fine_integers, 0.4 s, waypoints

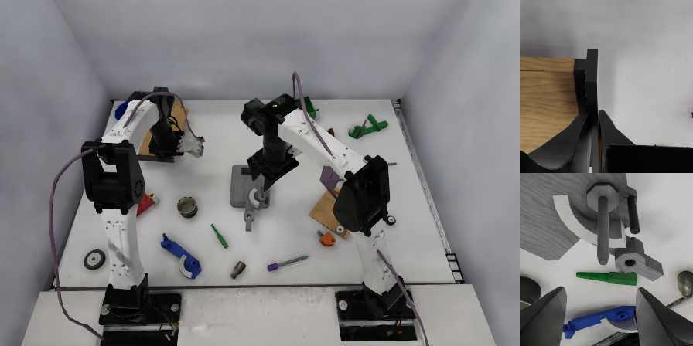R 303 -12 144, -2 0 -100, -80 -60 1, 44. L 446 303 63, 1 -2 -100, -99 11 -1, 6. Camera -109 9 852, 53 -2 -85, -2 -100 1
30284,-1234,14403,28092,-13980,-289,4426,44648,30332,6335,20941,-23371,343,588

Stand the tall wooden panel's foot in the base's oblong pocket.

30250,-1206,14334,27998,-13931,-143,4438,45131,30218,7392,21116,-23579,592,0
